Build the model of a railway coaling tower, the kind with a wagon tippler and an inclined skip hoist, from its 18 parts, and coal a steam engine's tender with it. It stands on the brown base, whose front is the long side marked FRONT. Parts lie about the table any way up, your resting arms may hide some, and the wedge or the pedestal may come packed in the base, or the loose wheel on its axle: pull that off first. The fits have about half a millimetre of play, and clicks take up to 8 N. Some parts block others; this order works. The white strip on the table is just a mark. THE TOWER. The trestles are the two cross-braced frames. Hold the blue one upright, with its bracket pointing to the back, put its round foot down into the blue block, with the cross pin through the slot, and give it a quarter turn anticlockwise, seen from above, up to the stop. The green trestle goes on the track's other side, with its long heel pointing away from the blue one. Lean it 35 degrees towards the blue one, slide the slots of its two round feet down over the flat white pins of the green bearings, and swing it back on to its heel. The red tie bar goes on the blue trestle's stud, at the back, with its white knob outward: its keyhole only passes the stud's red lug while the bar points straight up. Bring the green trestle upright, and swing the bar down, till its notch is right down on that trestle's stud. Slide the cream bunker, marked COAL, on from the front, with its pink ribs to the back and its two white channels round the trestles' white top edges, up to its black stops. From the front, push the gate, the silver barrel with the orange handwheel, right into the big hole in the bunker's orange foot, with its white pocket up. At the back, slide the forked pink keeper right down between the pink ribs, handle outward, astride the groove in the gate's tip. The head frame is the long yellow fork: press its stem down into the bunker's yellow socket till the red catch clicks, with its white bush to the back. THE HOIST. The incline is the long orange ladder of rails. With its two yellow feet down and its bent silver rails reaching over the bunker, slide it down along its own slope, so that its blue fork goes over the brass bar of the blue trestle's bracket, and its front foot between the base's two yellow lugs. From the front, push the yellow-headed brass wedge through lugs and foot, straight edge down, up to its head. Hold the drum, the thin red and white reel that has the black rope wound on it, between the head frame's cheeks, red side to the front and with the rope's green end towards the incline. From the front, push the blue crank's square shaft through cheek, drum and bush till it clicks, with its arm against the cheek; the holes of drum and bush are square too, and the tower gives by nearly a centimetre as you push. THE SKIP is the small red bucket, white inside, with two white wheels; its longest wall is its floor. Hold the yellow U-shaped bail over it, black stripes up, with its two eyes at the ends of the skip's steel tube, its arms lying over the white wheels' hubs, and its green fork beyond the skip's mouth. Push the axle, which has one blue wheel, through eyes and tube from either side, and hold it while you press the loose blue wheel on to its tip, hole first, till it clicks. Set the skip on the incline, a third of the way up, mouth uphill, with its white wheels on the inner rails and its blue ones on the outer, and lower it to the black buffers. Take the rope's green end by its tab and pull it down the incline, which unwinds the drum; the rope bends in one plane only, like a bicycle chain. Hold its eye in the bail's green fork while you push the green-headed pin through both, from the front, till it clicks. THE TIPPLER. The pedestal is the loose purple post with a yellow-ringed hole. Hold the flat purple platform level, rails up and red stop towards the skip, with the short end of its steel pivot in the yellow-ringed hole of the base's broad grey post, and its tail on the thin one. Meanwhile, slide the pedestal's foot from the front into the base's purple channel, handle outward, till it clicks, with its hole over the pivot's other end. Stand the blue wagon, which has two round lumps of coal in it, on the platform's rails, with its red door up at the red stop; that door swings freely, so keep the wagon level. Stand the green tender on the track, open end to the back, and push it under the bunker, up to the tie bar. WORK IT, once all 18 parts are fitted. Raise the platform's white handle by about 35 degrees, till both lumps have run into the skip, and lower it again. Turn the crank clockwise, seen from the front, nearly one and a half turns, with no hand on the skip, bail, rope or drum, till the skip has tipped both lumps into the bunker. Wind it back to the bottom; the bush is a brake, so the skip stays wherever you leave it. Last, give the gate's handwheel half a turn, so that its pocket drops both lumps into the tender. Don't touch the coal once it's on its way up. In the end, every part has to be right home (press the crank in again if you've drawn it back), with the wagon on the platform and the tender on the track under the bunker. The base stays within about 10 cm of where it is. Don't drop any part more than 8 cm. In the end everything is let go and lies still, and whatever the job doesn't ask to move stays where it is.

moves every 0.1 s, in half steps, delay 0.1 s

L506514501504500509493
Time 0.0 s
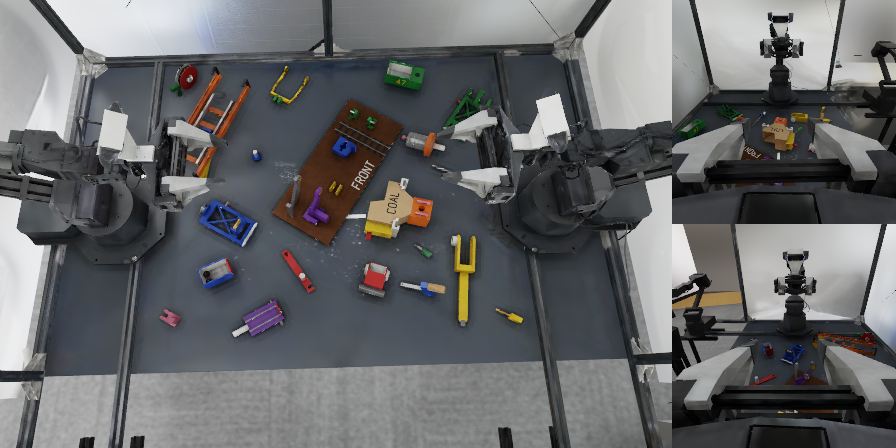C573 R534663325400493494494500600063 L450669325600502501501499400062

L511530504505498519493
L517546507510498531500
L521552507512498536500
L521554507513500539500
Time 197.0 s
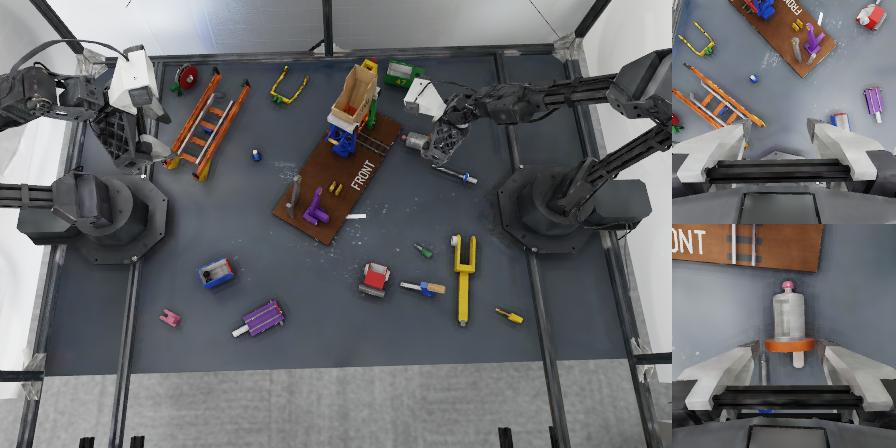C573 R547736369474596513542500591062 L425672338548587513526500404062

R497512505
R498508503
R499504502
hold
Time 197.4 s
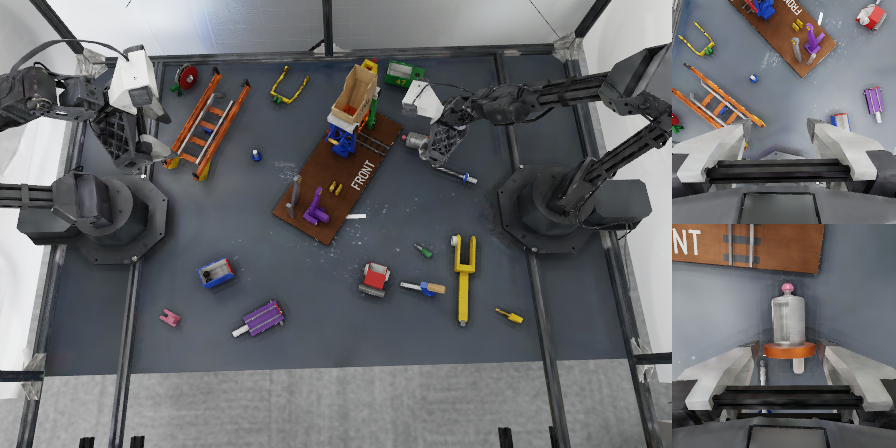C573 R547738369474596513542500591062 L425672338548587513526500404062

hold
R499498502500498500460
R501500503500498500460
R499498502501498498460
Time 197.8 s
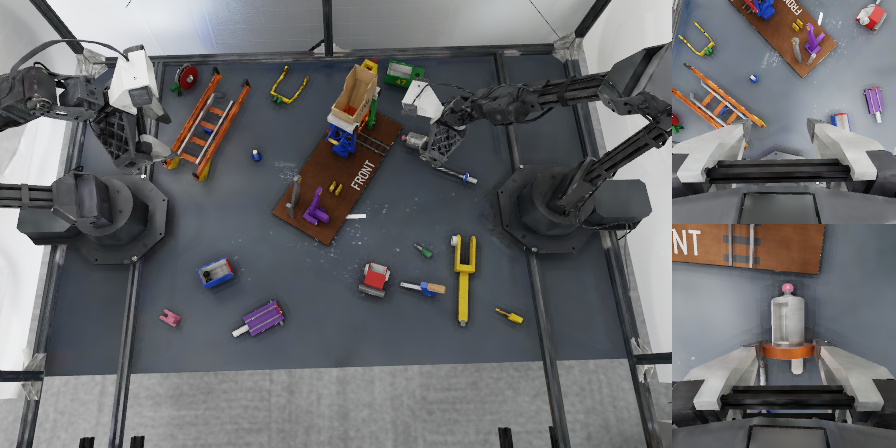C573 R547738369473596513541500591054 L425672338548587513526500404062

R499498502501500498460
R499498502500500500460
hold
hold
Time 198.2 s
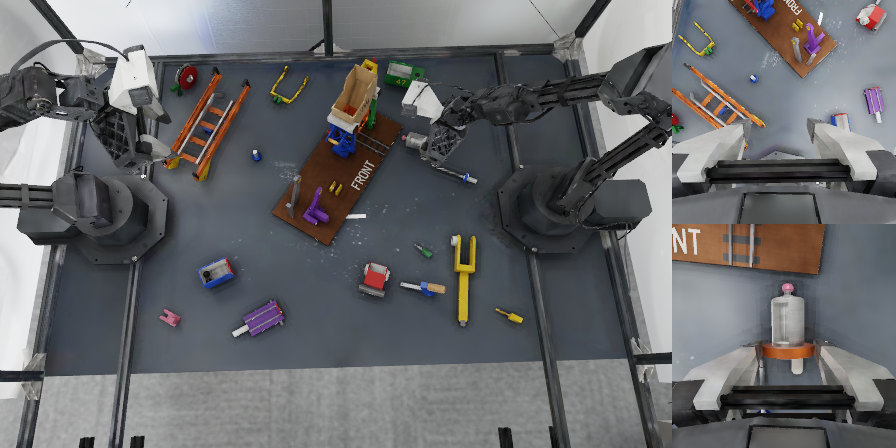C573 R547738369474596513541499591054 L425672338548587513526500404062

hold
hold
R500472500
R499444502
R482404511
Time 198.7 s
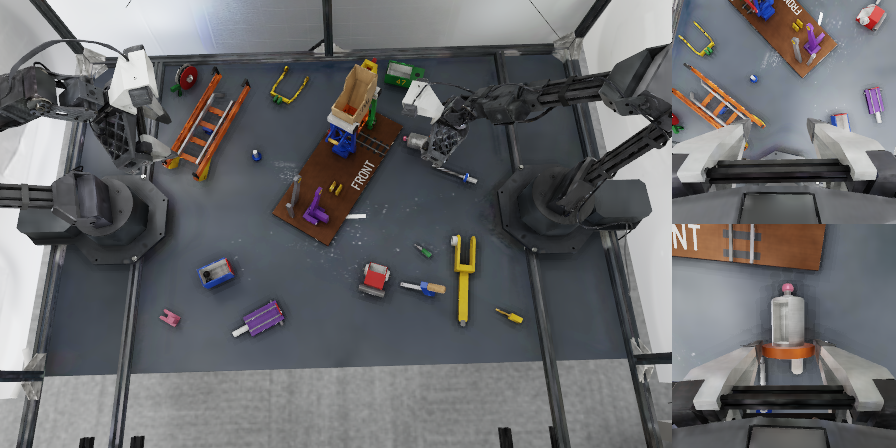C573 R548735369476596511540500591054 L425672338548587513526500404062

R468376521
R465362522502500505490
R468360516
R478356511502500505490
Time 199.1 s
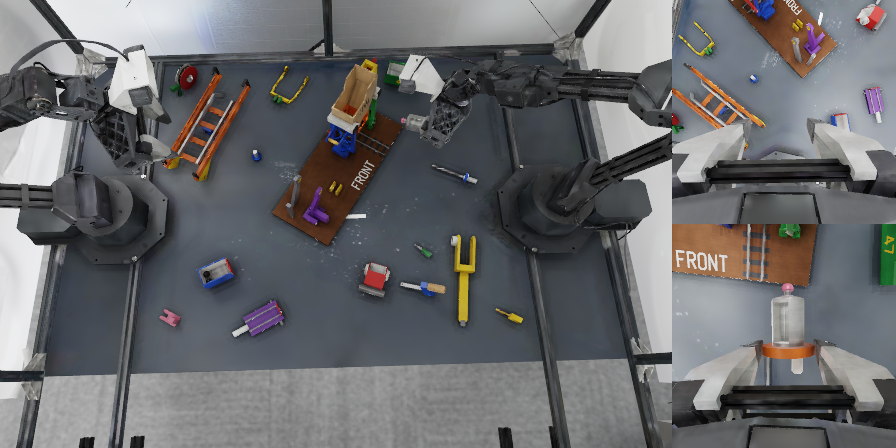C573 R543715372476596511540500592054 L425672338548587513526500404062

R485352506503500506490
R490352497503500506490
R492350489503498506490
R467370473498494508490
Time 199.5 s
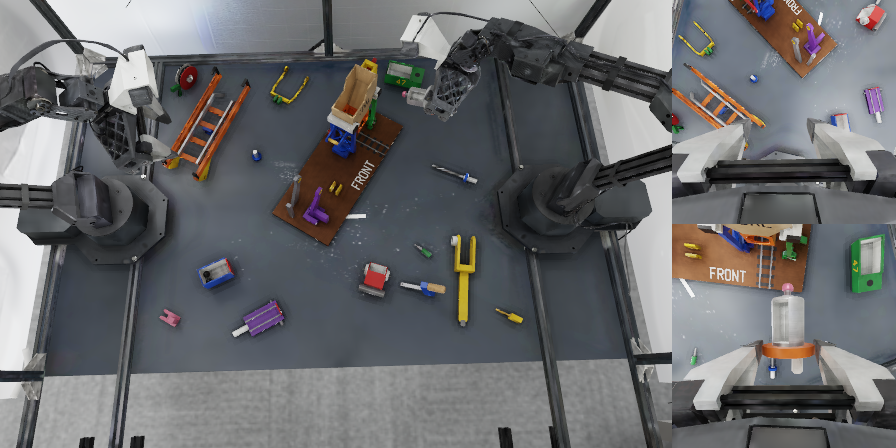C573 R542691372475596510540500592054 L425672338548587513526500404062

R438390456494488510490
R420438451491484511490
R415478455492484509490
R415500459492488509490
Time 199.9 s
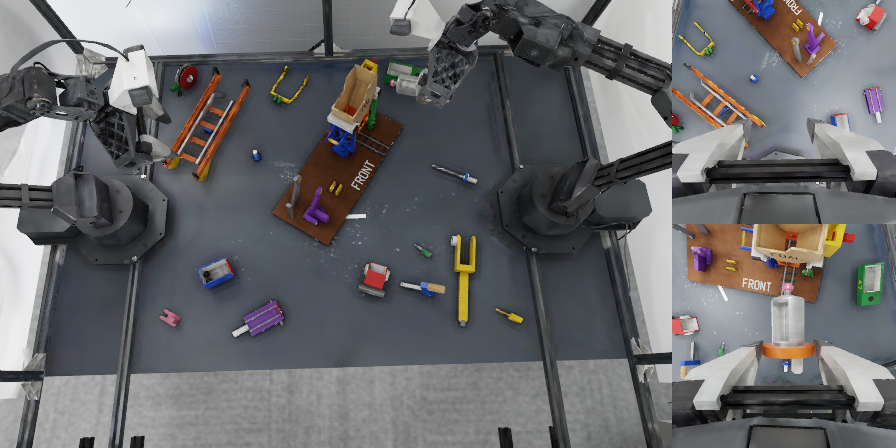C573 R532680366472596504533505594054 L425672338548587513526500404062

R436500471495492509490
R440504469495492509490
R433510465493492508490
R424516455493490508490
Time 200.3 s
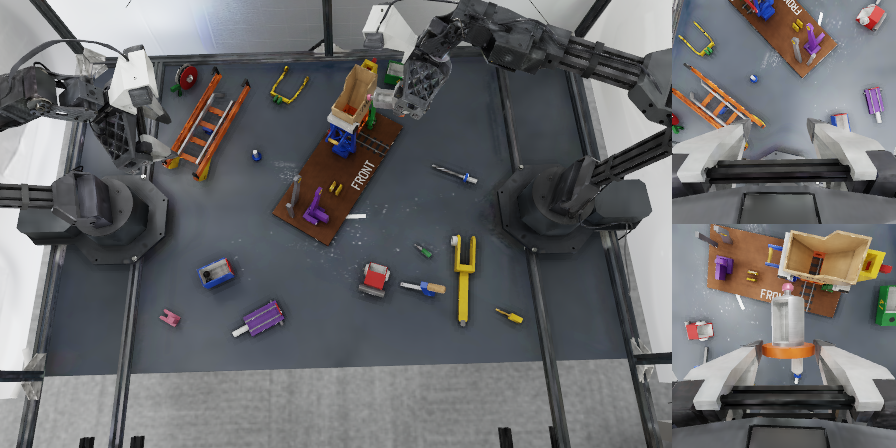C573 R522683361470595499528510595054 L425672338548587513526500404062

R441508462495492509490
R442510461495492509490
R438512456493492508490
R430518449492492507490
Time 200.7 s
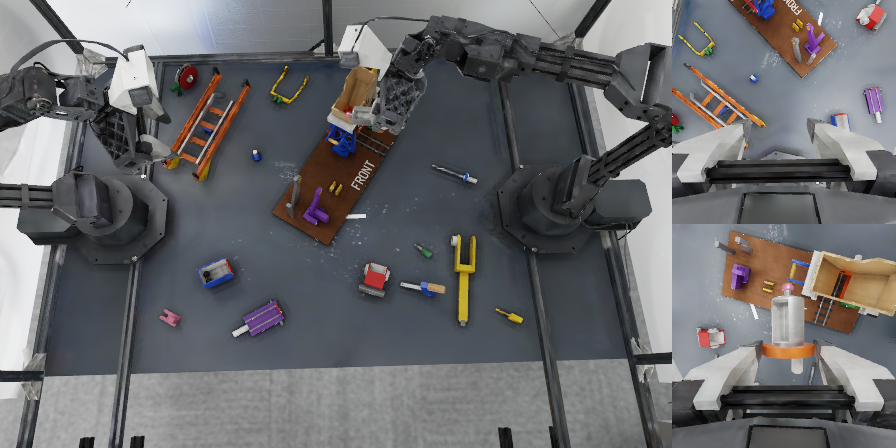C573 R512688355469595494523514596054 L425672338548587513526500404062

R444508457493494508490
R449508456495494509490
R445514451494494510490
R436520442492492509490
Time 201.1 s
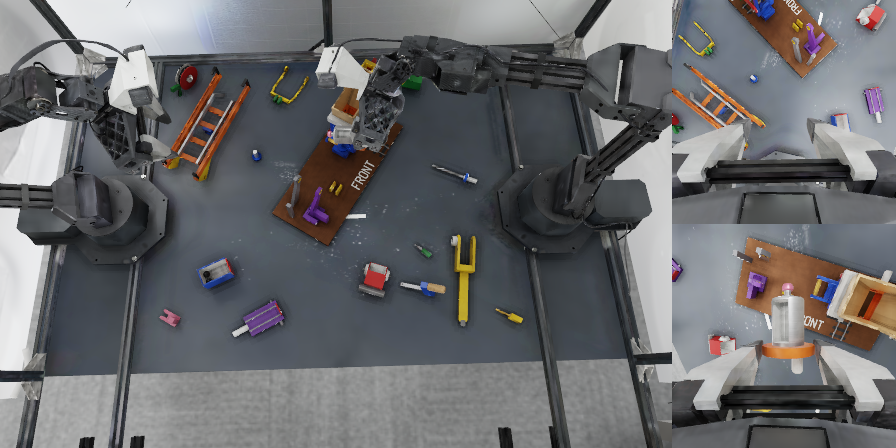C573 R504694348468594489520518597054 L425672338548587513526500404062

R449508451493494508490
R453508449493494508490
R451514445493496508490
R445518435493494508490
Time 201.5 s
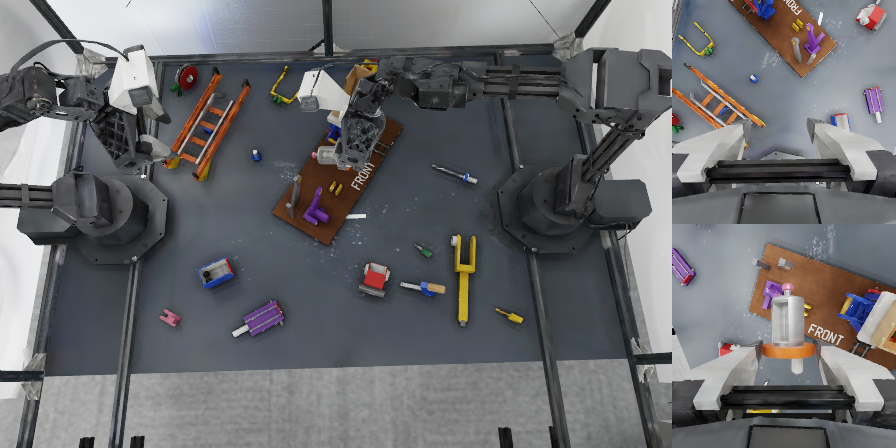C573 R497699341468594485516521596054 L425672338548587513526500404062

R457510446493494508490
R460508445493494508490
R457514442493496508490
R452520434493496508490
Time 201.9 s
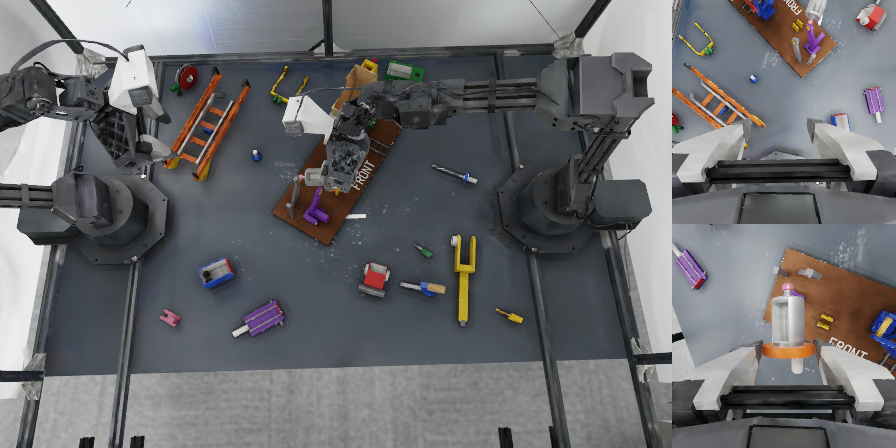C573 R491706333469593480513525596054 L425672338548587513526500404062

R463508443493496508490
R467508440494494506490
R463514438493496508490
R459522429493496508490
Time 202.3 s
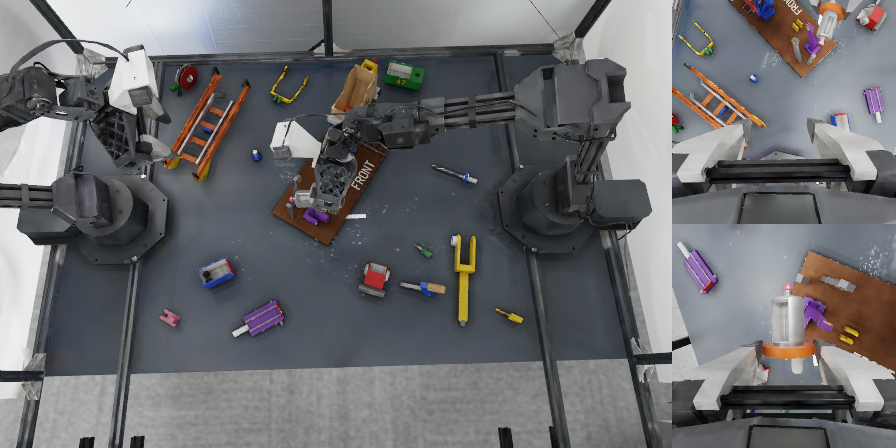C573 R486712324470592477511528595054 L425672338548587513526500404062

R468508439493496508490
R471508438493496508490
R469512437494496506490
R469522428493496505490
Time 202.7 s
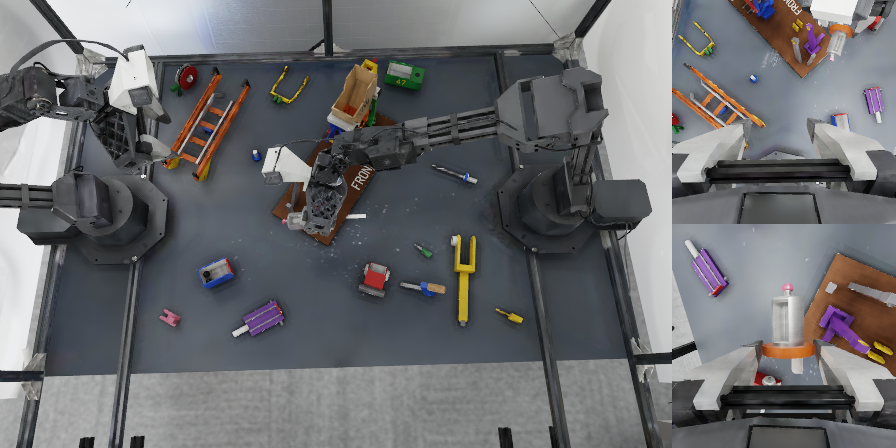C573 R482719315471592473509530595054 L425672338548587513526500404062

R475508438494496506490
R478510437493496508490
R478512437493498508490
R480514438494498506490
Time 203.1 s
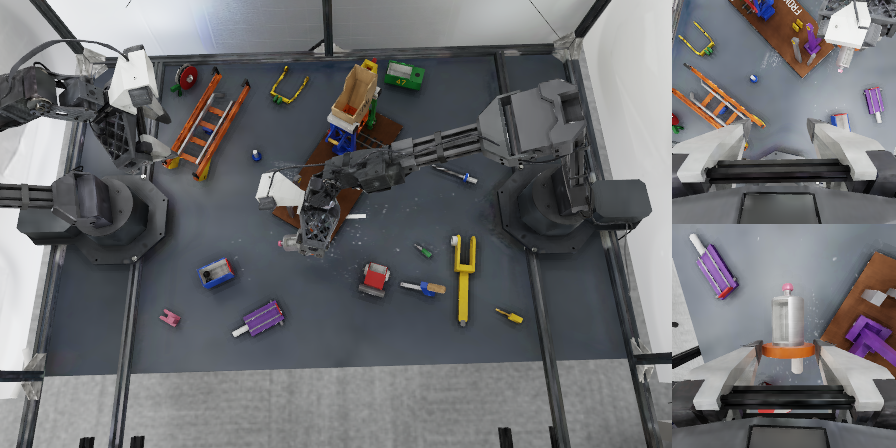C573 R480725307472591470507533594054 L425672338548587513526500404062

R482506442494498506490
R481496455496498507490
R484496471498498508490
R485494478498500508490
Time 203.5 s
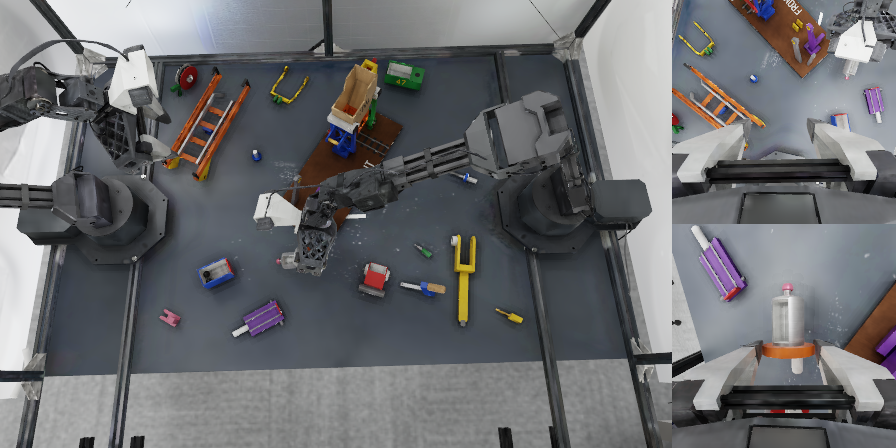C573 R478731300473591469506534594054 L425672338548587513526500404062

R486496481498500508490
R487494482498500508490
R492494482496498507490
R491492483498498508490
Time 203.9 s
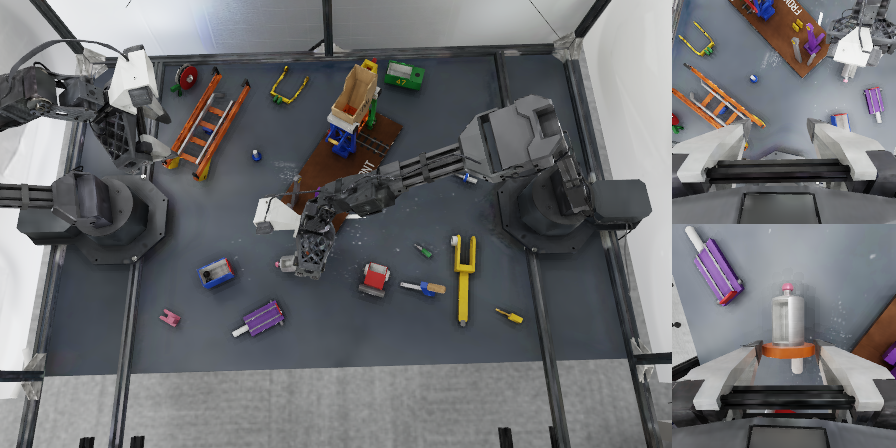C573 R477734299472591468507535593054 L425672338548587513526500404062

R494494483499498506490
R495496484
R496490482
R497484485
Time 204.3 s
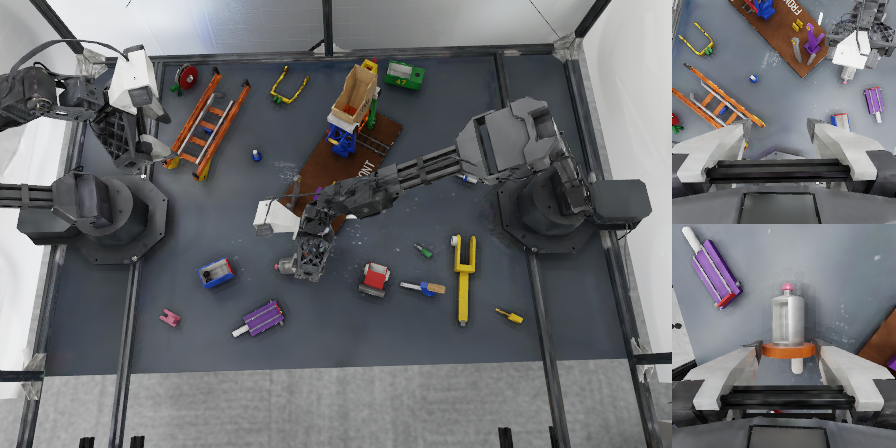C573 R477737298472590468507535593054 L425672338548587513526500404062

R497482485
R497482485
R497482485
R499482486
R499482490
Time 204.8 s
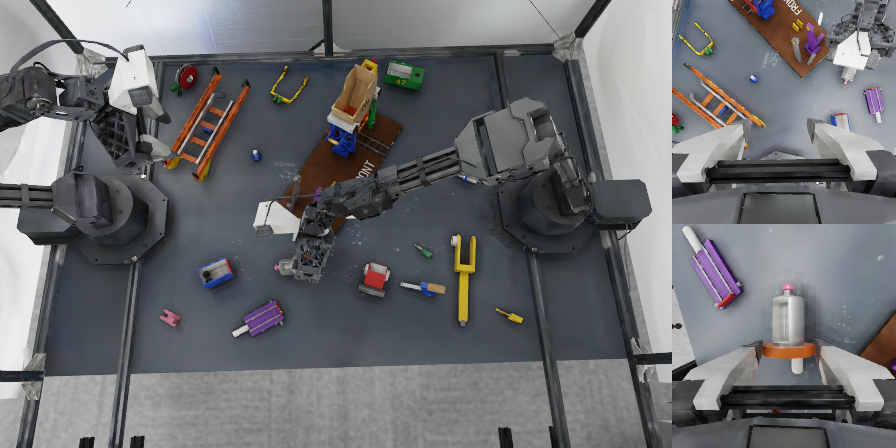C573 R477737297471590468506535593054 L425672338548587513526500404062

R496484495
R497482498
R496482500
R497486501
